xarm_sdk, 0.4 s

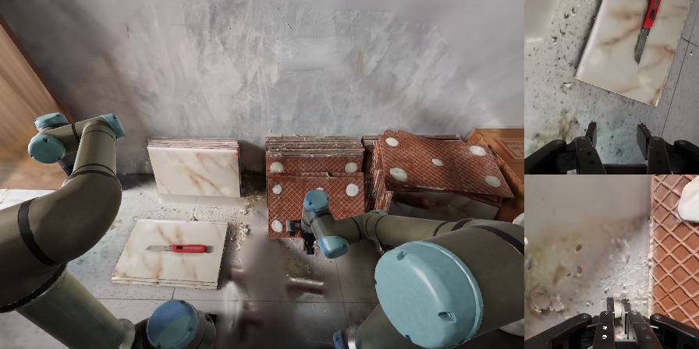R 315 -79 14, 0 0 -100, 100 0 0, 11. L 371 691 218, -28 -9 -96, -91 -29 29, 49. Camera -128 58 930, 67 4 -74, 4 -100 -3
right.set_servo_cartesian([314.7, -79.2, 13.7, 179.9, 0.2, 90.2])
right.set_gripper_position(111)
left.set_servo_cartesian([371.1, 691.3, 217.6, 163.0, -0.1, -72.1])
left.set_gripper_position(480)

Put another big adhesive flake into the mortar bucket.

right.set_servo_cartesian([313.9, -79.8, 30.2, 179.9, 0.2, 90.2])
right.set_gripper_position(3)
left.set_servo_cartesian([371.0, 691.3, 217.6, 163.1, -0.1, -72.0])
left.set_gripper_position(478)
